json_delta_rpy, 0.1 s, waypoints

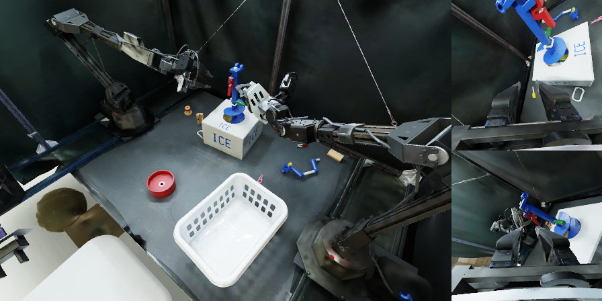R 159 -17 282, 39 92 -4, 43 -22 -88, 27. L 219 173 225, 65 -61 -46, -71 -27 -65, 34. Camera -345 -354 654, 54 42 -73, 62 -79 0

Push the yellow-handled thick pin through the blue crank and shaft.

{"right": {"position": {"x": 21.5, "y": -18.5, "z": -28.9}, "rotation": {"roll": -12.4, "pitch": -5.0, "yaw": -1.0}, "grip": 0.46}, "left": {"position": {"x": 45.4, "y": 29.8, "z": -54.2}, "rotation": {"roll": -2.7, "pitch": 7.4, "yaw": 0.8}, "grip": 0.55}}
